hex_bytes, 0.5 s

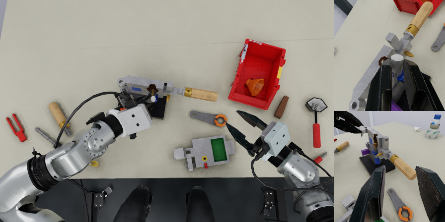R 153 639 150, -73 12 68, 68 0 73, 35. L -41 649 198, 65 43 62, 41 49 -77, 13. Camera 823, 0 97 26, 100 0 0

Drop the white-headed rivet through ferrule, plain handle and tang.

80080080080080080093A97D7499ACB429BE593FFF
